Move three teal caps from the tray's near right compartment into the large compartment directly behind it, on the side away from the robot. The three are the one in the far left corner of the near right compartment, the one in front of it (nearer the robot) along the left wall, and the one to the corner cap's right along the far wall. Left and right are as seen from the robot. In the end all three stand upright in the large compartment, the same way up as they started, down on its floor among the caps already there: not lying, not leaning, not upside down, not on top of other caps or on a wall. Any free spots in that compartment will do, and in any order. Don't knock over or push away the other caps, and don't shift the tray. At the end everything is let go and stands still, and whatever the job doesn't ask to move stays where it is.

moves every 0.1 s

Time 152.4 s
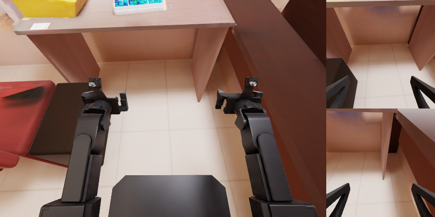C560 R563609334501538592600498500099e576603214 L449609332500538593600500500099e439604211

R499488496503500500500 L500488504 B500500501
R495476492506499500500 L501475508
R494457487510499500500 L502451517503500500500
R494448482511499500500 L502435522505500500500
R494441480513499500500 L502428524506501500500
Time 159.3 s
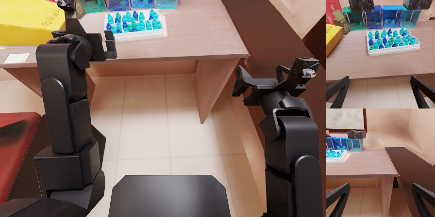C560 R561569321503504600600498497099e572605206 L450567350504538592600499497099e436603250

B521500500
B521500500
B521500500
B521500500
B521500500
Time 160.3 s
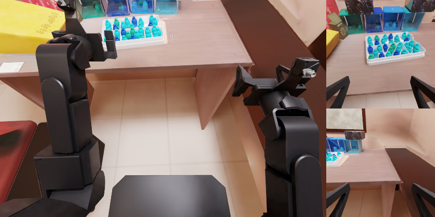C559 R563573326501504600600498499099e576609211 L452571353502538592600499498099e439607253

B521500500
B521500500
B521500500
B521500500
B521500500
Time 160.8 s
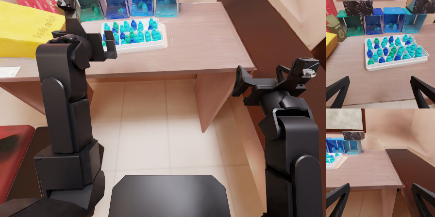C559 R561568322503504600600498497099e571604208 L450566352504538592600499496099e435602252

B521500500
B521500500
B521500500
B521500500
B521500500
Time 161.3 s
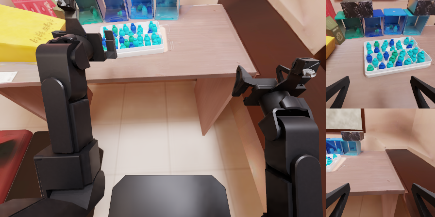C559 R564567319502504600600498498099e575604204 L453565347503538592600499497099e439601247

B520500500
B520500500
B520500500
B521500500
B521500500
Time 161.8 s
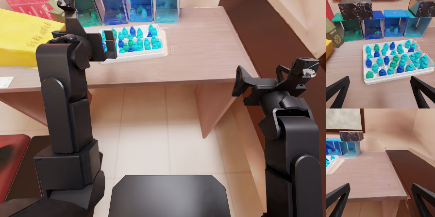C560 R560570326501504600600498499099e573607212 L449568353502538592600499499099e436604253

B521500500
B521500500
B516500500
B511500500
B506500500
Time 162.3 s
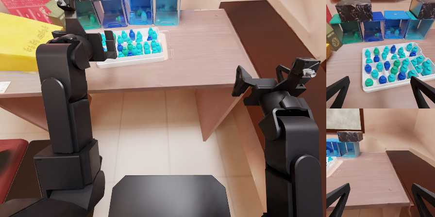C560 R562569323503504600600498497099e573606209 L451567352503538592600499497099e437603252

hold
hold
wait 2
L503498502e500500502
L512492506502503498500e498497509
L525482511504507496500e495493518
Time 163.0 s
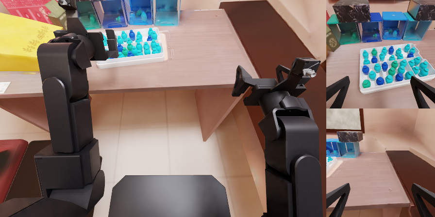C560 R562569323503504600600498497099e573606209 L452567352505538592600498496099e437603252

L537473516505511495500e492488530
L547467519506514494500e490482538
L555466518505516493500e488477543
L561467515502517494500e487471548
L564469512500518496500e486464551
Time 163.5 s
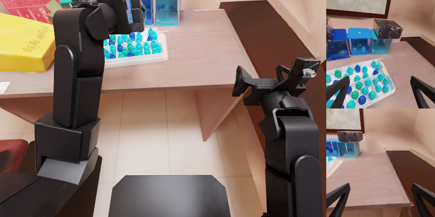C560 R562569323503504600600498497099e573606209 L480550359536528589593483468099e431592272

L565473509498518498500e486458552
L561482505495517500500e485452550
L555492502492515503500e485447547
L545502502490511507500e485443543
L533511503488508509500e486439539
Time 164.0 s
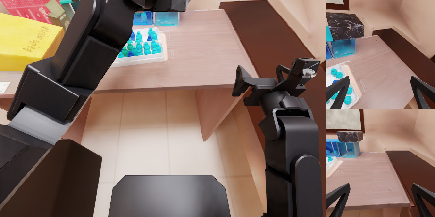C560 R562569323503504600600498497099e573606209 L509544359559540570581474447099e424567295

L520519505486503512500e487437533
L502525509485498515500e488436527
L490527511486495516500e489436522
L474527514487490516500e489438515
L461526515487486516500e490441510
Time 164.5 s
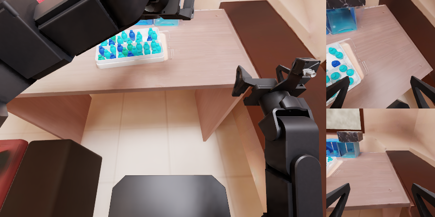C560 R562569323503504600600498497099e573606209 L507557361543570557589479459099e419537306

L453521515489484516500e491445506
L449515515491484515500e492450502
L449510513493484514500e493456500
L450506511494484512500e494463498
L458503508496487509500e495471497
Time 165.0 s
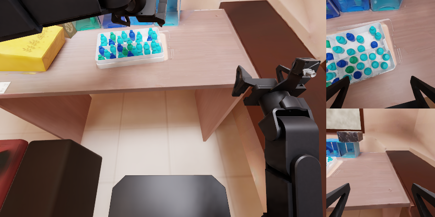C560 R562569323503504600600498497099e573606209 L485565365511585551599495486099e416516307

L467500507498490507500e496479497
L478500504499494504500e498487498
L491499503500497502500e499494499
L496498503
L499498503
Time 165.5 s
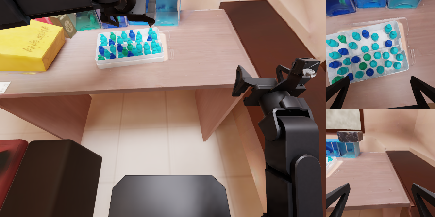C560 R562569323503504600600498497099e573606209 L478565366504587550600499494099e415511307

L499498503
L499498503
L499497503
L500498502
L501498502
hold
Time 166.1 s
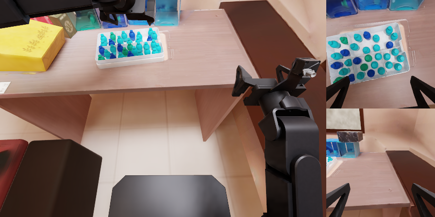C560 R562569323503504600600498497099e573606209 L477565367503586550600500494099e415511307

hold
hold
hold
L504512497497507500460
L508523494494514501460
L507530494492514502460
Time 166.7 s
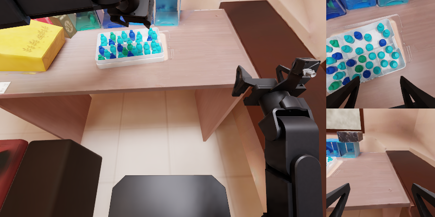C560 R562569323503504600600498497099e573606209 L481567366509588547598500480058e415511307

L502533496491512502460
L501533498492511502472
L501530499493510502487
L501526501493509502500
L501522503494508501500
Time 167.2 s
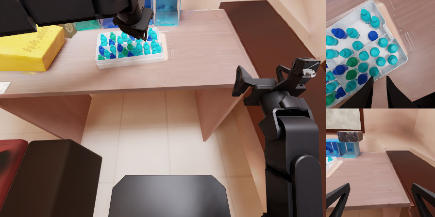C560 R562569323503504600600498497099e573606209 L482578366515593535592500460021e415513307

L501517503496505501500
L503516501497502501500
L506515500
L506516500
L505516500
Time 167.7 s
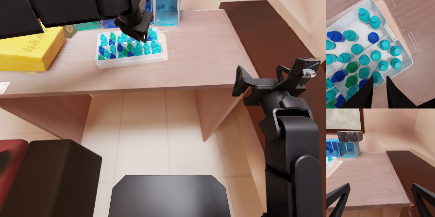C560 R562569323503504600600498497099e573606209 L482581368514594532591501458021e417514308

L505515500
L506515500
L506513498
L504511497
L504509496
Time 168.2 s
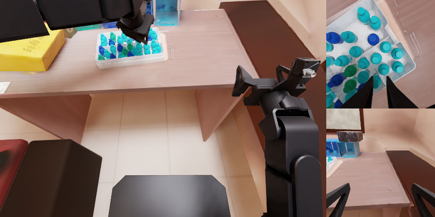C560 R562569323503504600600498497099e573606209 L482584370514594532591501458021e418516309

L504508496
L504508496
L505508496
L504507496
L503504498
hold
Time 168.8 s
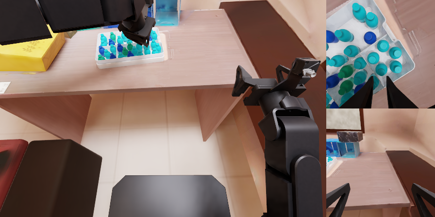C560 R562569323503504600600498497099e573606209 L483585369514594531591500458021e419517309

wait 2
L502504502
L503506503
L503508503
L501507502
L500506503
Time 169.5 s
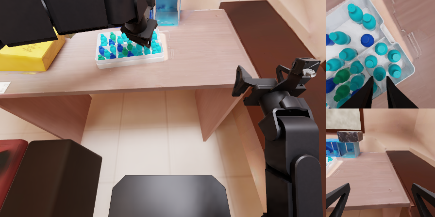C560 R562569323503504600600498497099e573606209 L485588370515594531590500457021e421518310

L500507502
L500507502
L500507500
L499505500
L499503500
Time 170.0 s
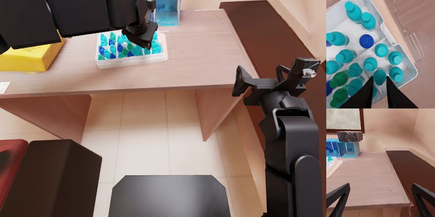C560 R562569323503504600600498497099e573606209 L485590370515594531590500457021e421519310

hold
L499501500500500500487
L499501500500500500487
L499501500500499500493
hold
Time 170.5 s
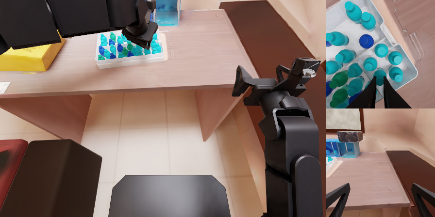C560 R562569323503504600600498497099e573606209 L485590370515594531591500458011e421519310

hold
hold
L500501500500500500505
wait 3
L500499500
L501496500
L501491500
L502486501
L502479501
L503471503
L502465503
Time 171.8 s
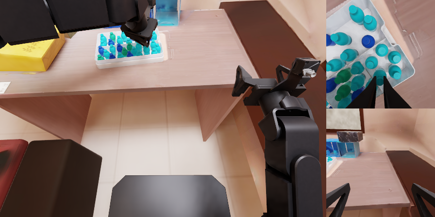C560 R562569323503504600600498497099e573606209 L485586370513594530591501458011e421517310

L502465503
L503470501
L502474501
L496479506
L489481511
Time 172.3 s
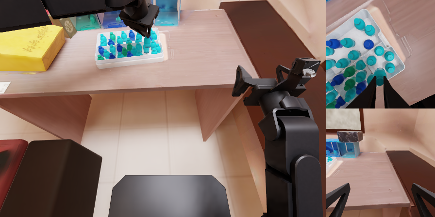C560 R562569323503504600600498497099e573606209 L486578370514594530590501456011e421512310

L477484521
L467486530501497499500
L471487525502496499500
L473489524502496499500
L477491522
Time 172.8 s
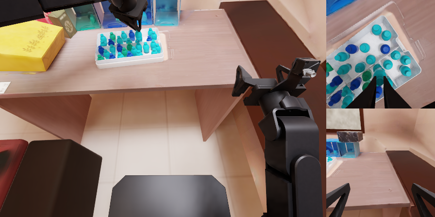C560 R562569323503504600600498497099e573606209 L478577378515594529589500454011e419511309

L475492524502497499500
L482492516501497499500
L486495512
L488497511
L488497512
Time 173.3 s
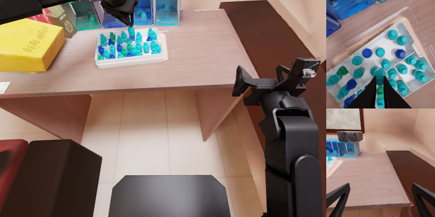C560 R562569323503504600600498497099e573606209 L471576384514594530590500456011e419511309

L493500509
L496503507
L501505505
L504505505
L505504505
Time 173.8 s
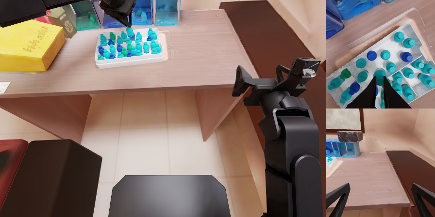C560 R562569323503504600600498497099e573606209 L469579387514594530590500457011e420513309

L502503504
L500501503
L500499502
L501497502
L502498501
L502498501
L502498501
L501498501
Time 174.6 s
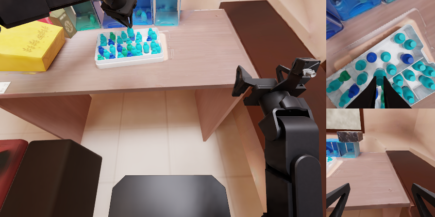C560 R562569323503504600600498497099e573606209 L469580388514594530591500458011e421514310

L501498501
L500498501
L500498501
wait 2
L501505503
L502511505
L502516504
L500521500
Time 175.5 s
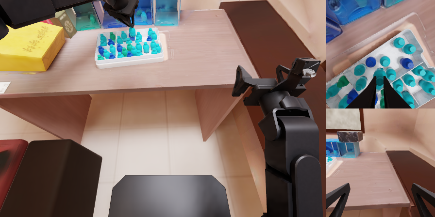C560 R562569323503504600600498497099e573606209 L470581390516594531590499457011e424515311

L497520499
L497515499
L498512500
L499513499
L498514498
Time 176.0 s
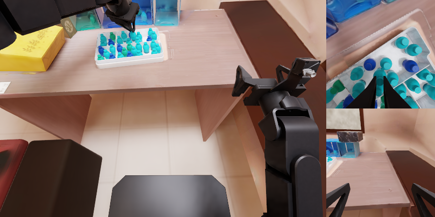C560 R562569323503504600600498497099e573606209 L470586391516594531591499458011e425517311

L498515497
L497513498
L498510498
L498507498
L498506499
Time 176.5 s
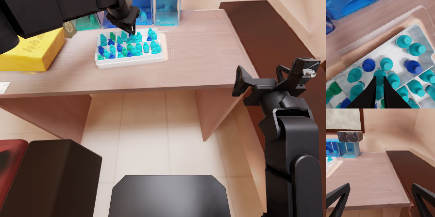C560 R562569323503504600600498497099e573606209 L470588390516594531591499458011e425519311

L498506499
L498506499
L499506498
L499504498
hold
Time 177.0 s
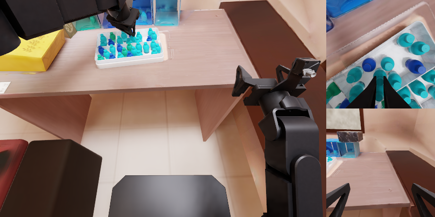C560 R562569323503504600600498497099e573606209 L469589390515594531591499458011e425519311

hold
hold
L500500500500500500514
L500500500500500500512
L500500500500500500508
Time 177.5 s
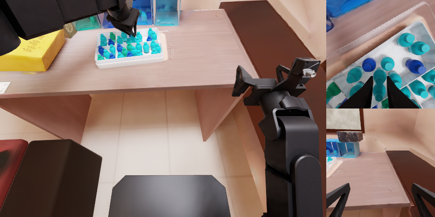C560 R562569323503504600600498497099e573606209 L469589390515594531591499458022e425519311

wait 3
L500496500
L500492500
L500486501
L501480501
L502476503
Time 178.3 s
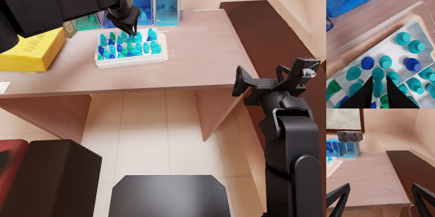C560 R562569323503504600600498497099e573606209 L470588389514594530590500457022e425518311

L501477503
L502483497501495499500
L505485492501491499500
L517487481501490498500
L525488474501489498500
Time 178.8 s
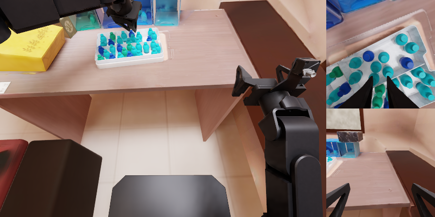C560 R562569323503504600600498497099e573606209 L472583385507594533596502472022e424516311

L529491471500491498500
L526494475500493498500
L522495481501495498500
L519499484500495498500
L519502486500495498500
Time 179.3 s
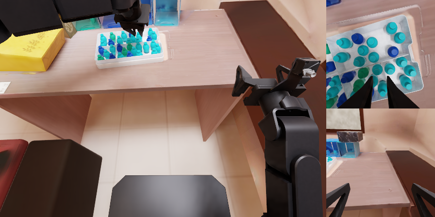C560 R562569323503504600600498497099e573606209 L478581377502594535599502489022e424516311

L516504489499496498500
L512508493498499498500
L508507499
L506507502
L505507503
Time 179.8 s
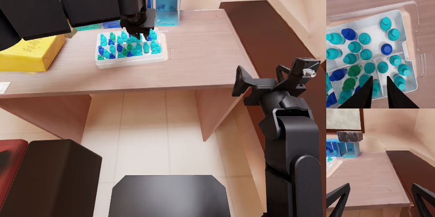C560 R562569323503504600600498497099e573606209 L482584375502594535600501490022e427518312

L504508504
L503507504
L502504502
L502501501
L502500501
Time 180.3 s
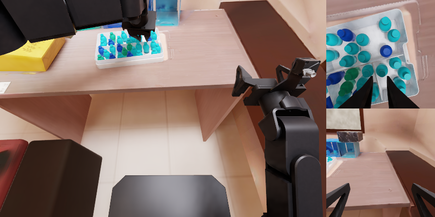C560 R562569323503504600600498497099e573606209 L482585376502594534600501491022e428519312

L502500501
L502500501
L502501500
L502501500
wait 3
L500504501
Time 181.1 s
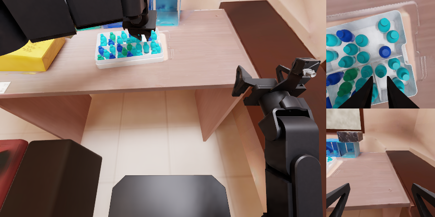C560 R562569323503504600600498497099e573606209 L483585376503594534600500491022e428519312

L501507502
L501509502
L501509502
L500508502
L499505502
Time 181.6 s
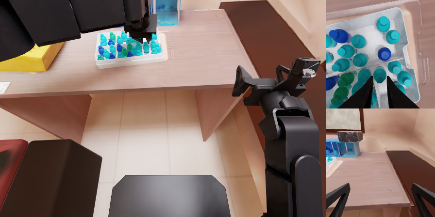C560 R562569323503504600600498497099e573606209 L483589377503594534600500491022e429521313

L499504501
L500502501
hold
hold
L500501501501500500485
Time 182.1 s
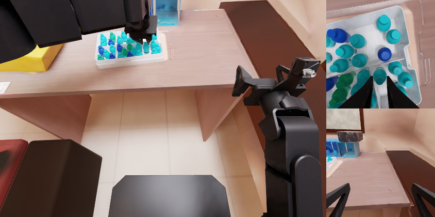C560 R562569323503504600600498497099e573606209 L483590377503594534600500491018e429522313

L499501501501500500485
L499501500500500500493
hold
hold
hold
L499501500500500500505
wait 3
L500498498
L501496496
L503491495
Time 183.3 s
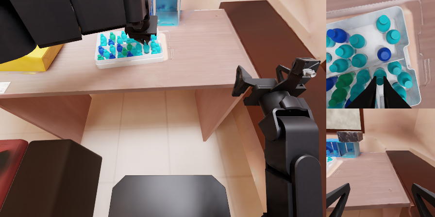C560 R562569323503504600600498497099e573606209 L483590377503594534600500491011e429522313

L505486495
L503478498
L501470501
L499464504
L499466503
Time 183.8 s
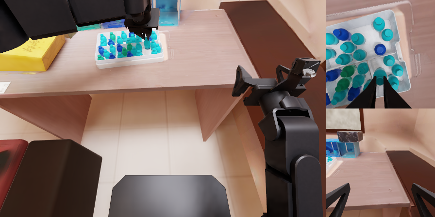C560 R562569323503504600600498497099e573606209 L485582375503594533600500490011e429517313

L499472502
L500476501
L497480509
L496482517
L492486528
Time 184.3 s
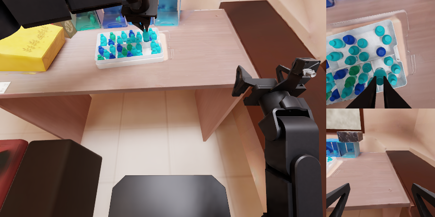C560 R562569323503504600600498497099e573606209 L484576378504594533599500489011e429513312

L491489532
L495491528
L497494523
L496497519
L497499516
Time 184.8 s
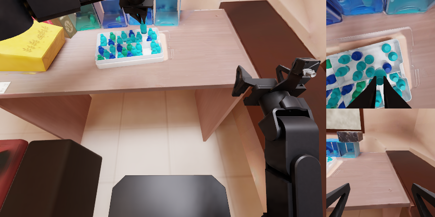C560 R562569323503504600600498497099e573606209 L481576388504594534600499490011e434513314

L499498510
L501501507
L502503505
L503506504
L503507504
